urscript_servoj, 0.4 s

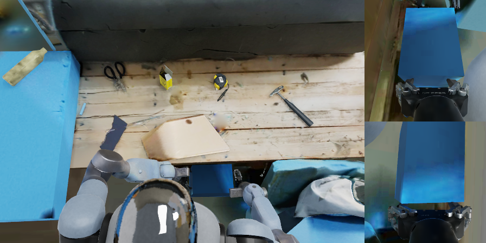R joints -66 55 -2 64 -50 4 -19, 312 -317 -199, 38 16 -91, 90 17 40, 103. L joints 21 -80 84 -54 -43 11 5, 289 -86 -197, 6 -47 -88, -99 -11 -1, 88. Camera 26 -34 1364, 36 2 -93, 9 -100 1
servoj([-1.1539, 0.9547, -0.0308, 1.1248, -0.8762, 0.0719, -0.3294]) # right
rq_move(0) # right
servoj([0.3581, -1.3899, 1.4732, -0.9350, -0.7592, 0.1964, 0.0909]) # left
rq_move(38) # left

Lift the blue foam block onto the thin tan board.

servoj([-1.2406, 0.8690, 0.0061, 1.2460, -0.8247, 0.0878, -0.3428]) # right
servoj([0.3590, -1.3755, 1.4193, -1.0797, -0.7601, 0.2848, 0.0209]) # left
